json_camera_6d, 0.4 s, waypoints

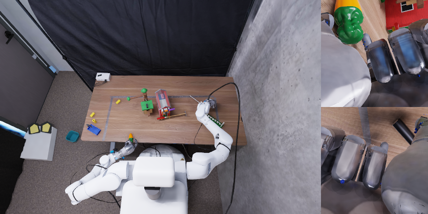R 443 7 1564, 24 59 77, -74 62 -25, 52, tips -63 -132 236, -61 -196 236, -28 -145 135, -6 -146 132, 13 -153 122. L -254 291 1463, -6 -68 73, 93 -31 -21, 49, tips -75 138 219, -76 200 220, -37 152 123, -16 154 122, 3 162 113. Camera 1455, -2 -46 -89
{"right": {"position": [0.443, 0.007, 1.564], "rotation": [0.627, 0.512, -0.588, -0.741, 0.624, -0.247], "gripper": 0.052, "thumb": [-0.063, -0.132, 0.236], "index": [-0.061, -0.196, 0.236], "middle": [-0.028, -0.145, 0.135], "ring": [-0.006, -0.146, 0.132], "little": [0.013, -0.153, 0.122]}, "left": {"position": [-0.254, 0.291, 1.463], "rotation": [-0.372, -0.668, -0.645, 0.927, -0.309, -0.214], "gripper": 0.049, "thumb": [-0.075, 0.138, 0.219], "index": [-0.076, 0.200, 0.220], "middle": [-0.037, 0.152, 0.123], "ring": [-0.016, 0.154, 0.122], "little": [0.003, 0.162, 0.113]}}

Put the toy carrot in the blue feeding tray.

{"right": {"position": [0.443, 0.007, 1.564], "rotation": [0.627, 0.512, -0.587, -0.741, 0.624, -0.247], "gripper": 0.051, "thumb": [-0.063, -0.132, 0.236], "index": [-0.061, -0.197, 0.236], "middle": [-0.028, -0.145, 0.135], "ring": [-0.006, -0.146, 0.132], "little": [0.013, -0.153, 0.122]}, "left": {"position": [-0.254, 0.291, 1.463], "rotation": [-0.372, -0.673, -0.640, 0.927, -0.311, -0.211], "gripper": 0.000, "thumb": [-0.068, 0.152, 0.216], "index": [-0.070, 0.186, 0.218], "middle": [-0.037, 0.152, 0.123], "ring": [-0.016, 0.154, 0.121], "little": [0.003, 0.162, 0.113]}}
